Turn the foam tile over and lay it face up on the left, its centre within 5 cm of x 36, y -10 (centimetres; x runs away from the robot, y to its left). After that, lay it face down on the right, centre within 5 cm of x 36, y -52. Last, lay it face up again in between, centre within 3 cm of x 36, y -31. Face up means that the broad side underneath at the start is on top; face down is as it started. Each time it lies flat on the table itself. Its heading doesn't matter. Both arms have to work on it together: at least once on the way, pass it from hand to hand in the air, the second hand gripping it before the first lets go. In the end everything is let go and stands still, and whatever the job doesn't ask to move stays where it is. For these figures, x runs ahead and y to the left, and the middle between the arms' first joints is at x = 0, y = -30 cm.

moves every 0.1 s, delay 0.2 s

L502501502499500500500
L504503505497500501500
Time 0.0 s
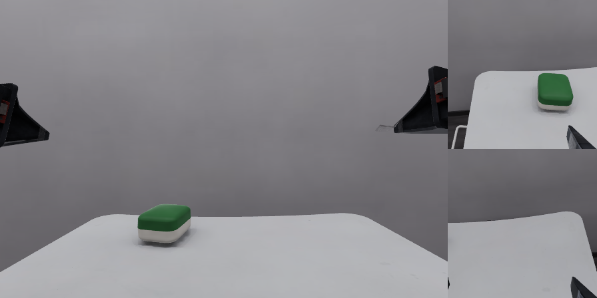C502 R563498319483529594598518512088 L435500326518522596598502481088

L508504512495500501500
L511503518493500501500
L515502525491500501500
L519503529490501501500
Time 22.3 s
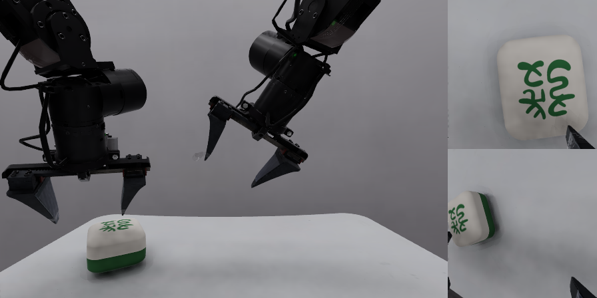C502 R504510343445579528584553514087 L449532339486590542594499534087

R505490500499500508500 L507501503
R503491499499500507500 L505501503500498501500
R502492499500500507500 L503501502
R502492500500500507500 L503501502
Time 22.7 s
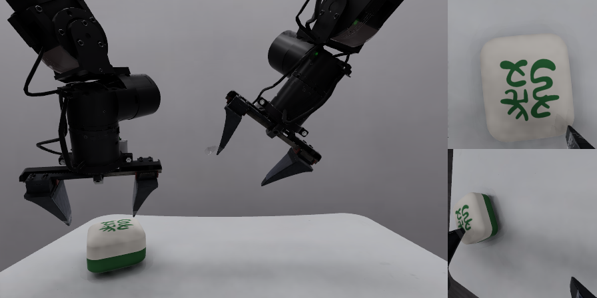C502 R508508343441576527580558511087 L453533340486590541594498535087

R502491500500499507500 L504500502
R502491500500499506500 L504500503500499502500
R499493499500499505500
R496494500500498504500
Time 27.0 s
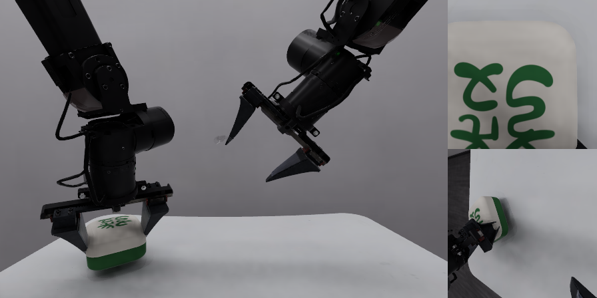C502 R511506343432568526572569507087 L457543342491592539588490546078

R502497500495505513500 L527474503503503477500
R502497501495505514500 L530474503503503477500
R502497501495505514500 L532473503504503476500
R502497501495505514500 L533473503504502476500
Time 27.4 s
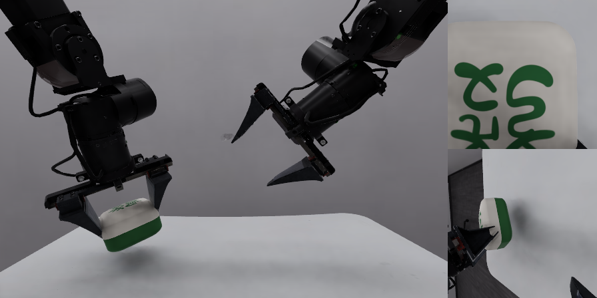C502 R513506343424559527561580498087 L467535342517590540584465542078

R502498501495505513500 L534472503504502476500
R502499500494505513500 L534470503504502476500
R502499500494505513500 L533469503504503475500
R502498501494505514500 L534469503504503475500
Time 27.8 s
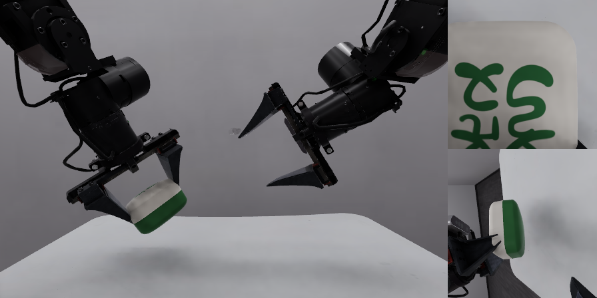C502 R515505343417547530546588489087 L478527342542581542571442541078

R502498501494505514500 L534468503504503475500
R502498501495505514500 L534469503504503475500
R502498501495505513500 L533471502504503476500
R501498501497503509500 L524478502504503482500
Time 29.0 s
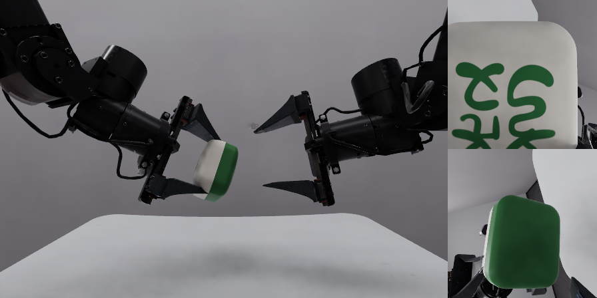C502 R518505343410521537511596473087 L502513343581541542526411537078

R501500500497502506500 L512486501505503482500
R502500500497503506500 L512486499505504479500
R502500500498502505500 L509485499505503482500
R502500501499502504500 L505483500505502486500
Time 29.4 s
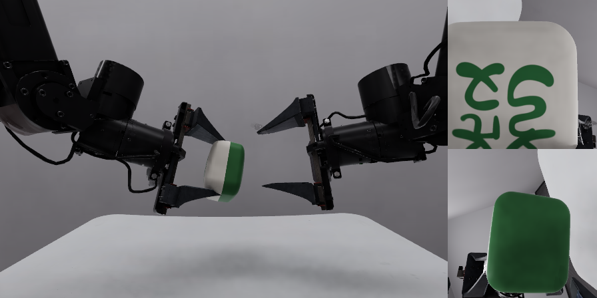C502 R518505343409516539503595469087 L506513343588525541510407535078

L503485501505502491500
L502489499504502495500
L502490499504502497500
L502491499503502497500
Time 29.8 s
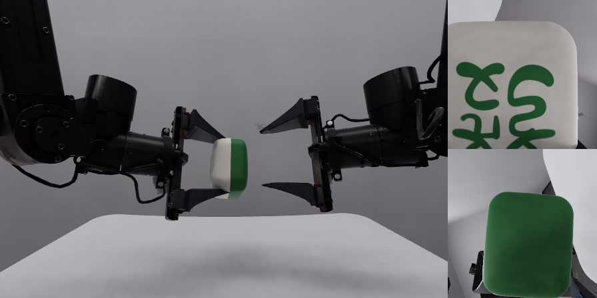C502 R518504344409512540500595469087 L507511343590516541501406534078

L502491499503502497500
L502491499503501498500
L501493500503501498500
L500495500
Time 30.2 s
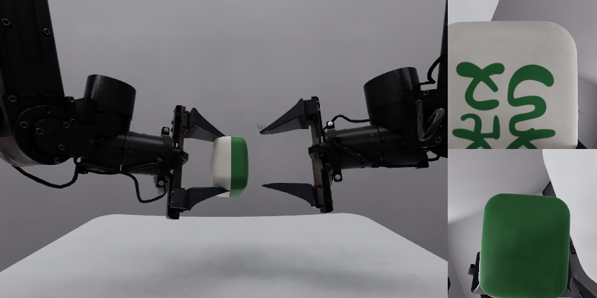C502 R519505343409513540499595469087 L507510343590514541500406533078

L501496499
hold
hold
hold
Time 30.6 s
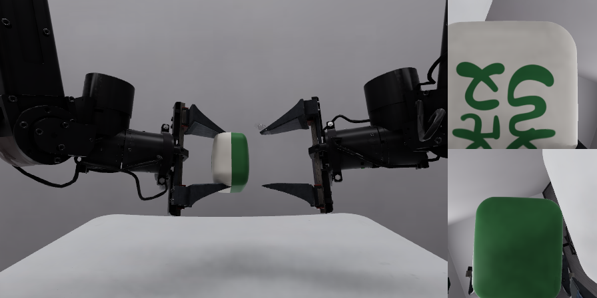C502 R519505343409513540499595469087 L507508343591512540499405531078

R495503503498498500500
R490505505495497501500
R479506508495497501500
R471507508497497501500
R476504506
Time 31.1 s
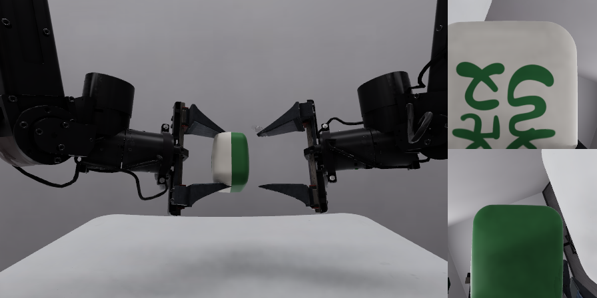C502 R515506346408513538499594466087 L507508343591512540499405531078

R484501503
R491499501500500500485
R496500500500500500485
R499500500500500500491
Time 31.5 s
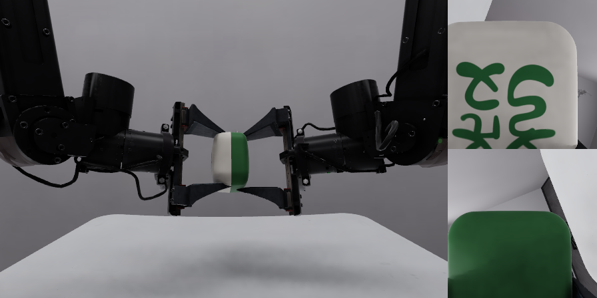C502 R508507348408513537499594465082 L507508343591512541499405531078

R499500500500500500495
R499500500500500499495
R499500500500500500495
R499500500500500500505
hold
L500500500500500500514
L500500500500500500510
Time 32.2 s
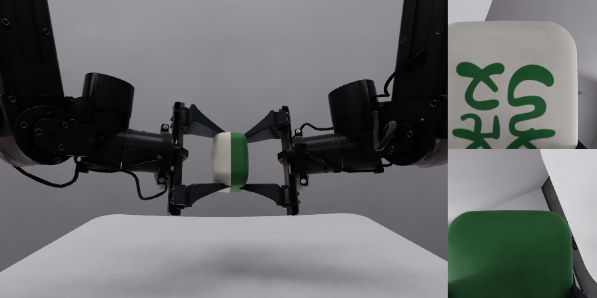C502 R508507348408513537499593465078 L507508343591512541499405531078

L500500500500500500506
hold
hold
hold
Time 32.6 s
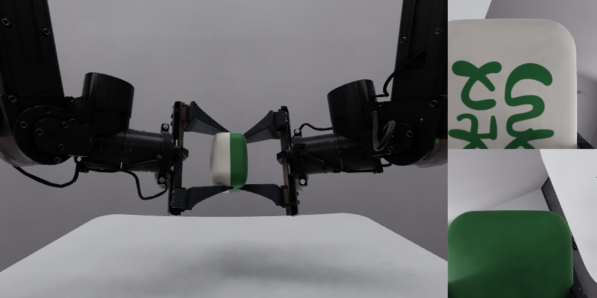C502 R508507348408513537499593464078 L507508343591512540498405531087

R501500500 L494500498
R502500499 L488499496
R505499498 L477497491
R508499498 L468496488
R505497498 L479496491
R505496497502498497500 L487497494
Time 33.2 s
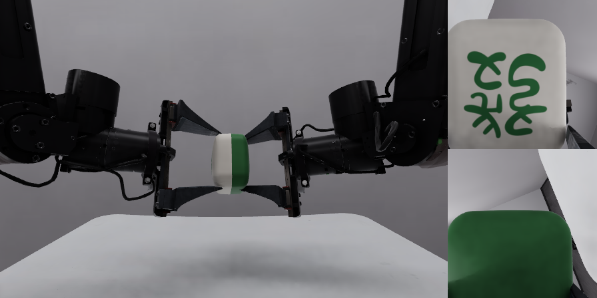C502 R509508347408514538499593463078 L500508340590512541498405532087

R508497497503497494500 L488498493
R513501498504496488500 L491499496
R515505498505495484500 L497499499
R519508498506494481500 L499500499
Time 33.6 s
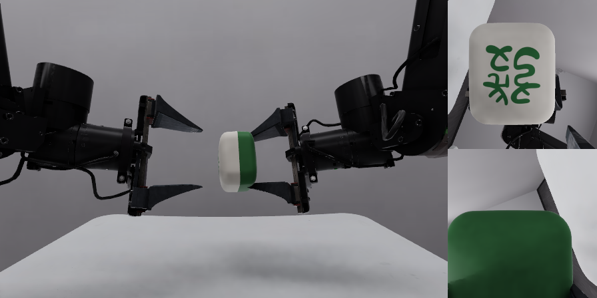C502 R513507347409520537507594466078 L495506338591512541498405531087

R521512496505493479500
R523516496505493478500
R524518496506493478500
R525519496506493478500
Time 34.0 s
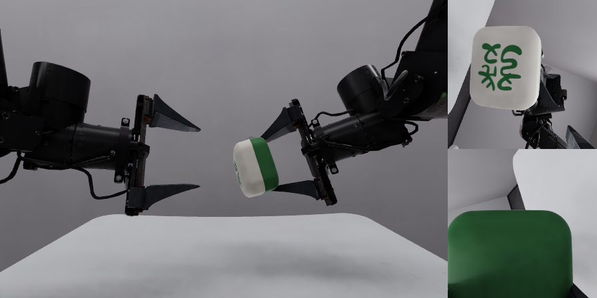C502 R520509348414540533532591474077 L495506338591512541498405531087

R525518497506493478500
R524517498506493479500
R524517498506493479500
R525517498506493479500
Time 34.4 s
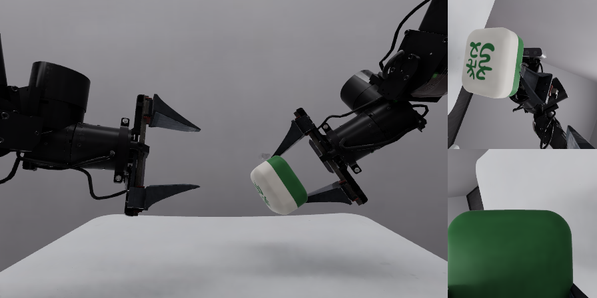C502 R529516347426560530557580483077 L495507337591512540498405531087

R525516498506493478500
R526516499507494478500
R526516499507494478500
R526515500506494479500
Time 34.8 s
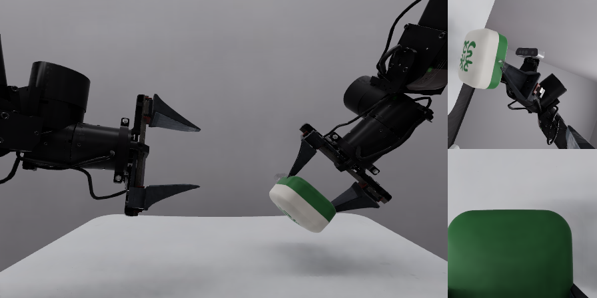C502 R537522347442576530578562494077 L495507337591512540498405531087

R526516499505493479500
R526516499505494479500
R524516499505494479500
R516512498503496486500
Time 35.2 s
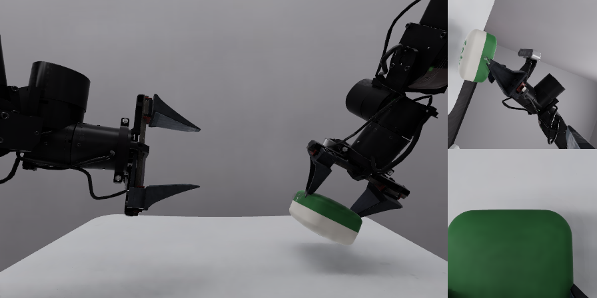C502 R546528348461586534592540504077 L495506337591512541498405531087

R513510499503496487500
R511511500504496486500
R511511500504496486500
R509509500503496488500
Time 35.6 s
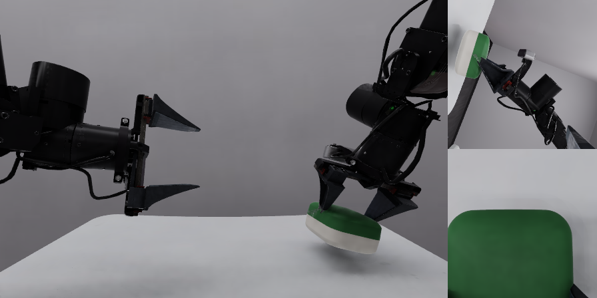C502 R552532347476590536597521510077 L495506337591512540498405531087

R507508500503497489500
R506508499503497490500
R505507499502498492500
R504506500502498493500
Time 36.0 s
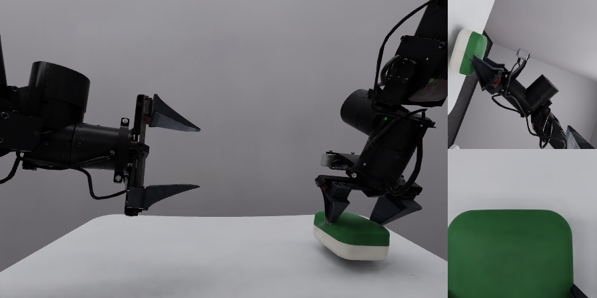C502 R554536347487591539599508515077 L495506337591512540498405531087

R503507500502498493500
R502506499501499495500
R502505499500500497500
R502504498499500498514
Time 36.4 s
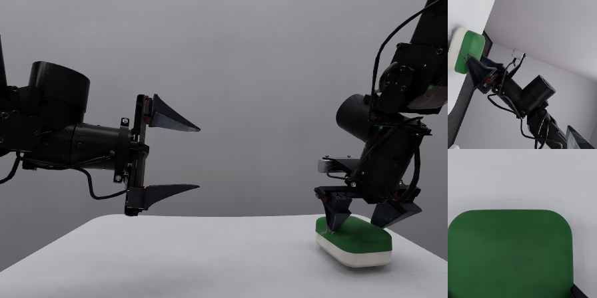C502 R554537348492591542598500518077 L495507337591512540498405531087

R502504498499500498511
R502503497499500498507
R502502498
R502501498
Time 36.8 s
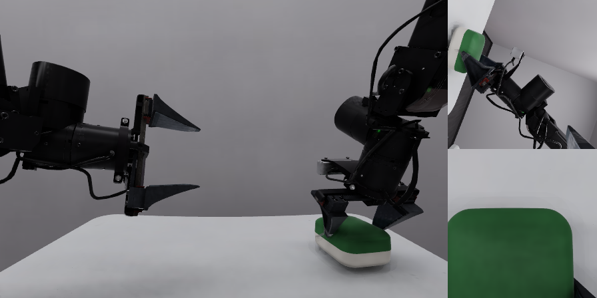C502 R554538348493591542598499518087 L495507337591512540498405531087

R502502498
R502502498
R501501498
R501501498
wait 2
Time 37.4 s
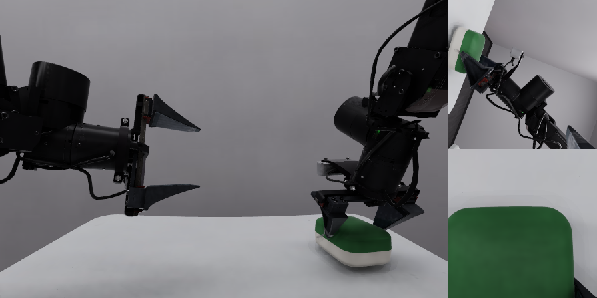C502 R555538347494591542598499518087 L495507337591512540498405531087

hold
R500498500
R500496500
R500490500
R499486502
R500478498
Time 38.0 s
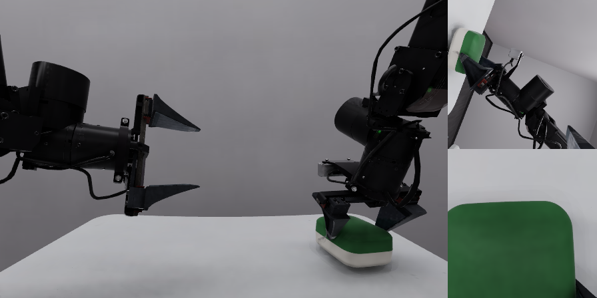C502 R555538346495591540598498518087 L495507337591512540498405531087

R501472491
R501476487
R501485485
R500494490
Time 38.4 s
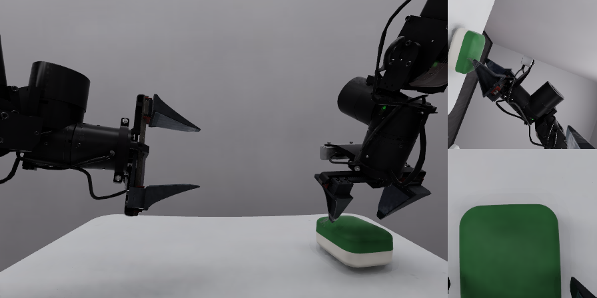C502 R555529344494591542598498518087 L495507337591512540498405531087

R499497497
hold
hold
hold
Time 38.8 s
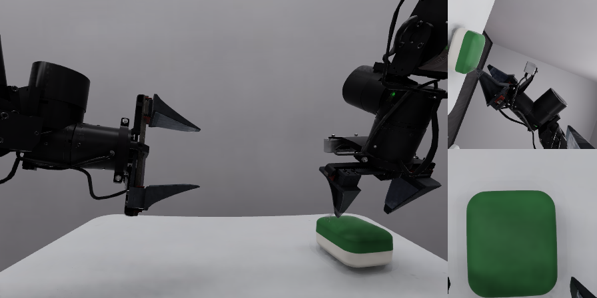C502 R556527342494591541598498518087 L495507337591512540498405531087

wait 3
R500506500500498501500
R500513501500497501500
R500519501
R499520502
R499517503
R499514504
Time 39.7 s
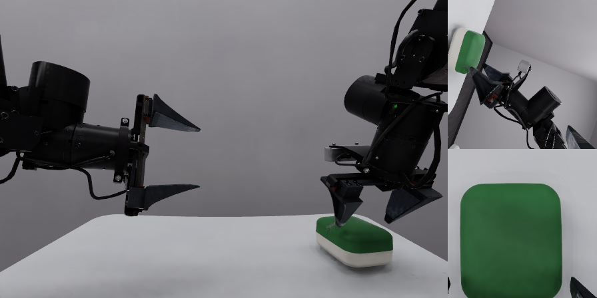C502 R556533341494591540598498519087 L495506337591512540498405531087

R499511504
R500508502
R500507502
R500508502
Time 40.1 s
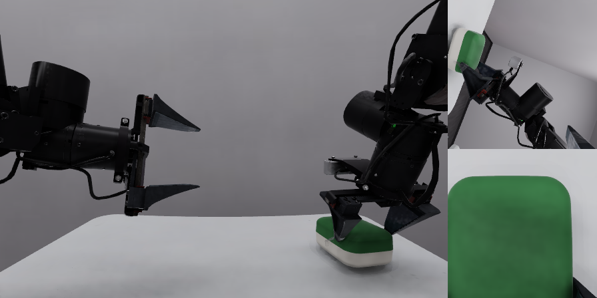C502 R556538342493591541598498520087 L495506337591512540498405531087

R499509501
R499508501
R500506501
R500504501500499500485
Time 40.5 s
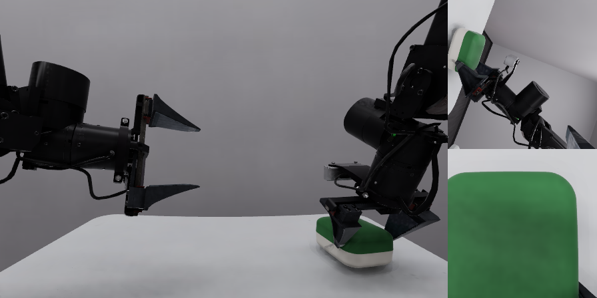C502 R556540342493591541598498520087 L495506337591512540498405531087

R500502500500499500485
R500501500500499500490
R500501500500499500495
R500501500500499500495
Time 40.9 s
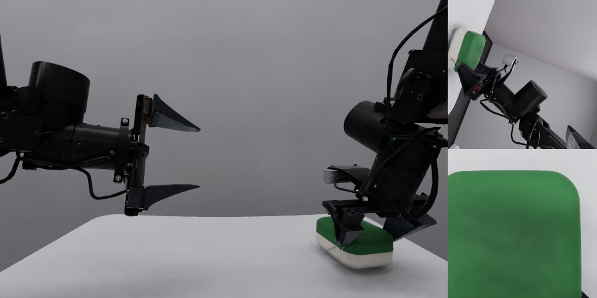C502 R556541342493591541598498520078 L495506337591512540498405531087

R500501500500500500495
R500501500500500500505
hold
hold
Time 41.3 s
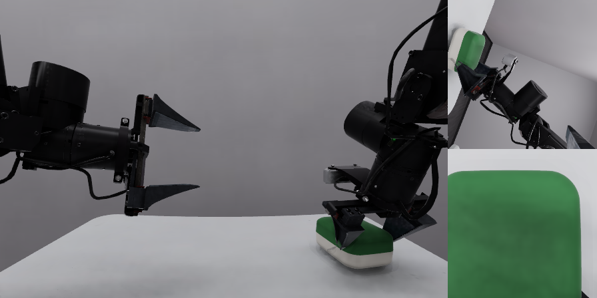C502 R556541342493591541598498520078 L495506337591512541498405531087

hold
R500498500 L500500501
R500496500499500501500 L501500501
R498490500498502507500 L502500501
R495484499496504513500 L503501502
R490478500496505518500 L504502503
R486476500495505521500 L505503503
R481475499494505522500 L505503503
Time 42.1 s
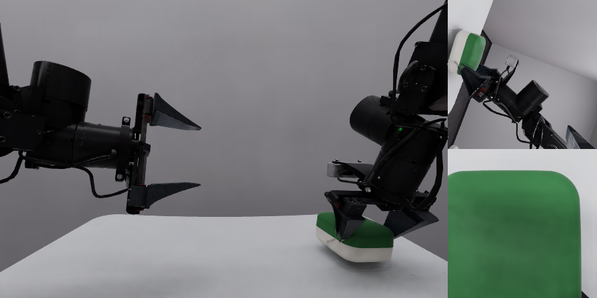C502 R555537342483591538598512517078 L496506338591511540498405530087

R477474499494505522500 L505503503
R473473499494506522500 L506504504
R471473499494506522500 L506504504
R472473499494506522500 L506504503
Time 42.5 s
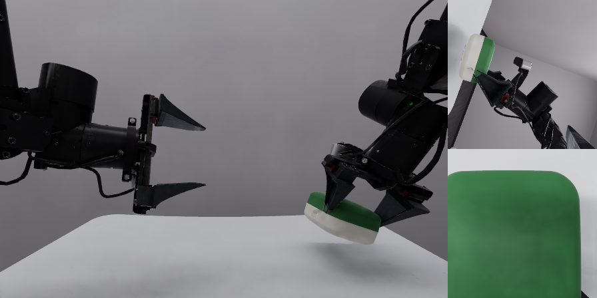C502 R548528342461586534592538508078 L498506339591511540498405530087

R471472499494505523500 L506504503
R470471500494505523500 L506504504
R470470501495505523500 L505504504
R470469502496506523500 L505504504
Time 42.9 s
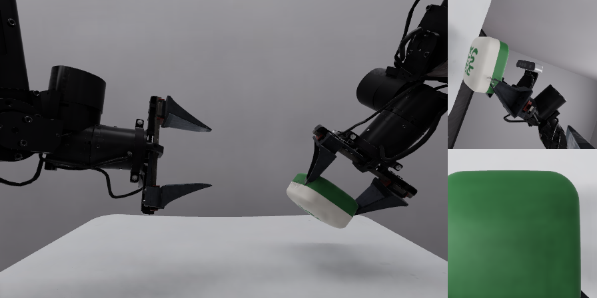C502 R539520342442576531579562496078 L500507340591511540498404529087

R470469502496506523500 L506505503
R470471501495505523500 L506504503
R473474501496504522500 L506504503
R481480501497503515500 L504504503
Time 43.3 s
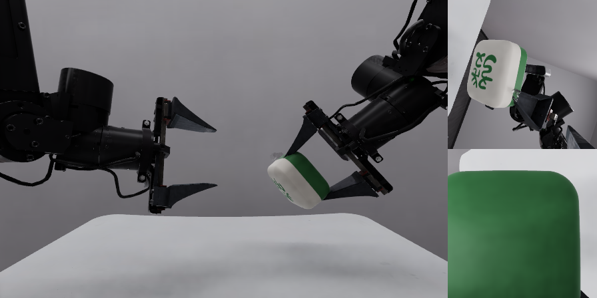C502 R529511342426560532559580486078 L502507341591511540498404529087

R483485502498503514500 L504505502
R483488501498503515500 L504504502
R483488501498502515500 L504503502
R488489502499501510500 L502504502
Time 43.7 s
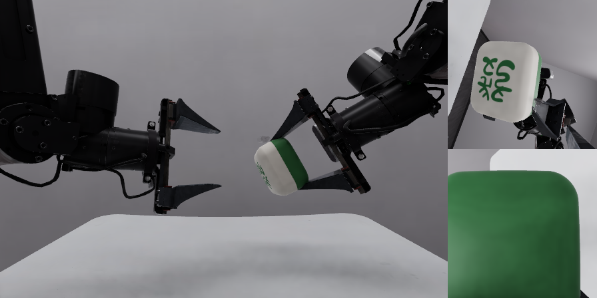C502 R524508342418547534542588479078 L503507342591511540498404529087

R490491502500501510500 L502504502
R490493501499502511500 L503504502
R489493500498502513500 L503503502
R490491501499502512500 L503504501
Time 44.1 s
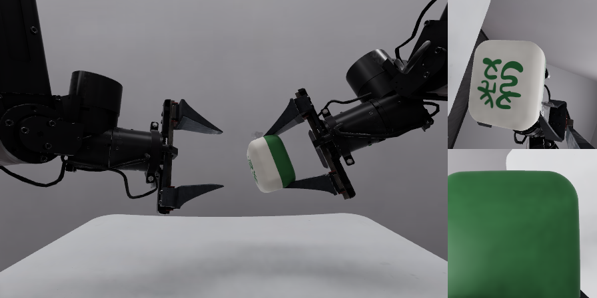C502 R520507343414538535530592474078 L504507343591511540498404529087

R490491501499503515500 L503504502
R490490502498504519500 L503504502
R493489502498503518500 L502504502
R496487502500502515500 L502504501
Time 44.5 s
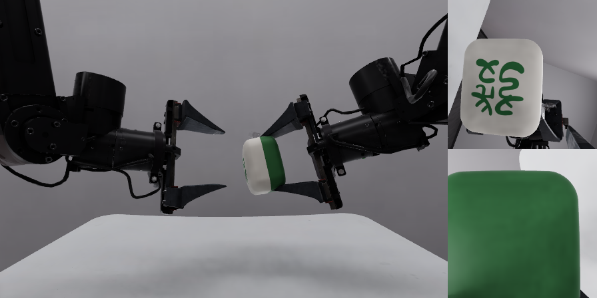C502 R518508343411525538513594468078 L505508343591511540498404529087

R498489501501501509500 L502503501
R499492500502500504500 L501503500
R499493500 L500503500
R499495500 L500503500
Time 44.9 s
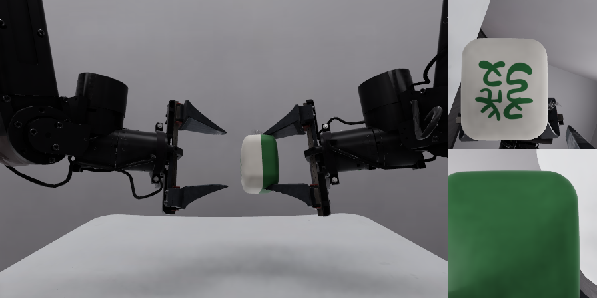C502 R517506343410515540500594467078 L505508344591511540498404530087

R499495500 L501503500
R499495500 L500502500
R499496500
R499496501
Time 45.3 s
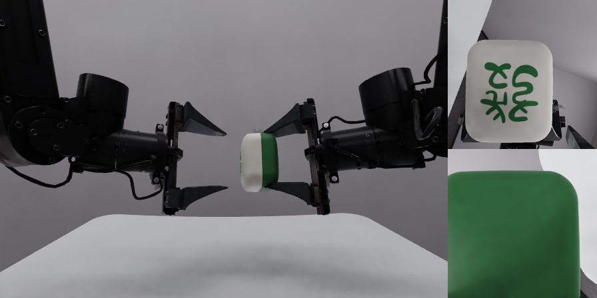C502 R517506343410514540500594467078 L505508343591512541498405531087

R499497500
hold
hold
hold
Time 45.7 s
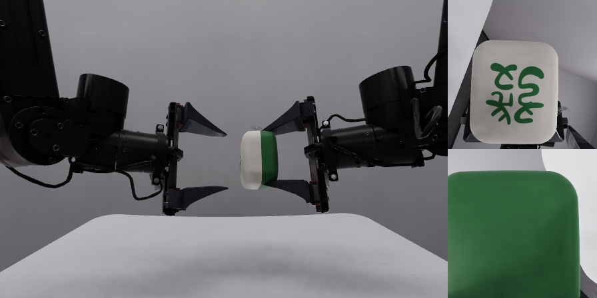C502 R517505343409513540500595468078 L505508343591512541498405531087

hold
L506499505501501501500
L511499510502501502500
L522502513503501502500
L530506514
L521505509
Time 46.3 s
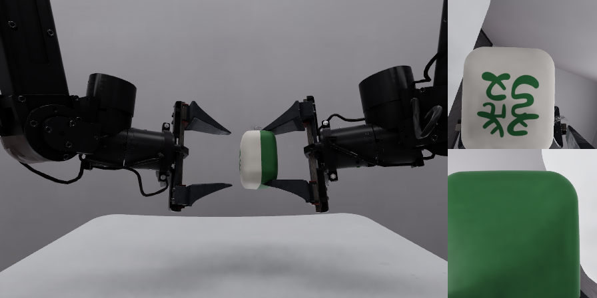C502 R517505343409513540500595468078 L509508347591512540500404529087

L513502504
L511500502
L509500500501500500485
L504500500500500500485
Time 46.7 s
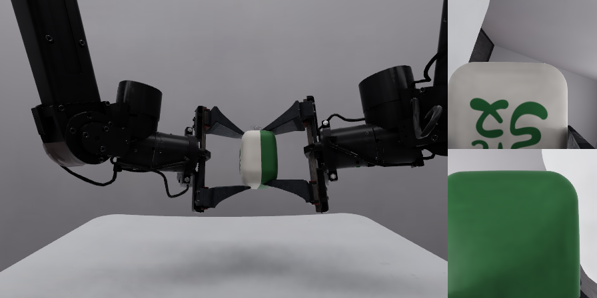C502 R517505343409513540500595468078 L516510349591513540501404529087

L501499500500500500491
hold
hold
hold
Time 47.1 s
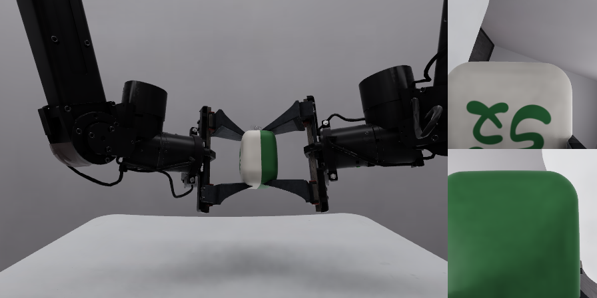C502 R517505343409513540500595468078 L517510349591513540501404529077

L501499500500500500506
hold
R500500500500500500514
R500500500500500500510
R500500500500500500507
L500498500
L500498500
